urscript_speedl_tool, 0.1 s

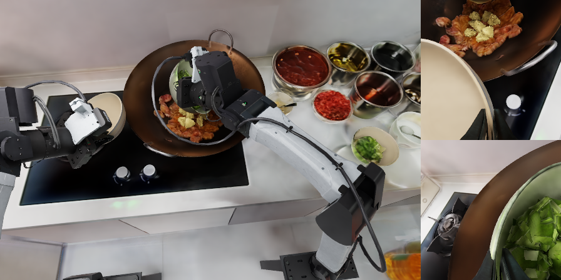R -84 494 413, -66 44 61, 75 45 48, 6. L -245 498 264, 51 70 49, 54 19 -82, 7. Camera 783, 0 89 46, 100 0 0

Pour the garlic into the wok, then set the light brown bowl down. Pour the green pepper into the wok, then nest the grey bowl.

speedl(in_tool([0.028, 0.005, 0.023, 0.20, 0.28, 0.41]), a=5) # right
rq_move(255) # right
speedl(in_tool([-0.015, 0.009, -0.010, 0.00, -0.03, 0.11]), a=5) # left
rq_move(255) # left
